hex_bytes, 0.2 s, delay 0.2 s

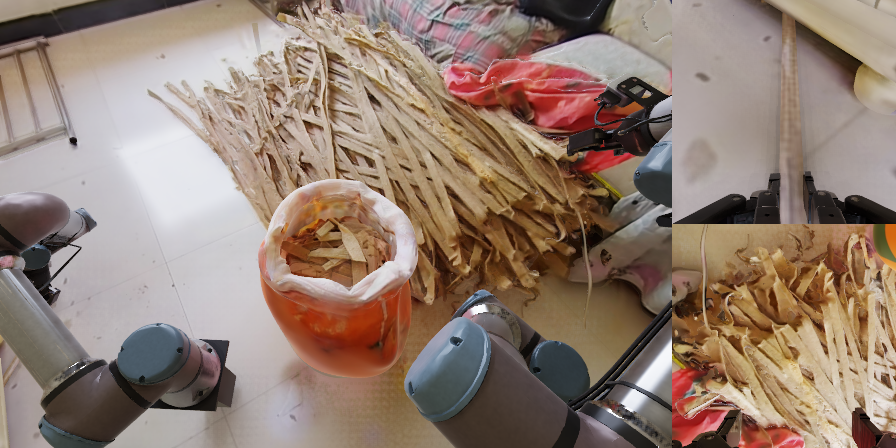R 516 521 506, 2 86 51, -100 1 1, 88. L -975 1243 420, -9 81 -57, -99 0 16, 21. Camera 1265, 2 85 53, 100 -2 0

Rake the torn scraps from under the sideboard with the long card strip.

8008008008008008000007F980080C800800800FFF
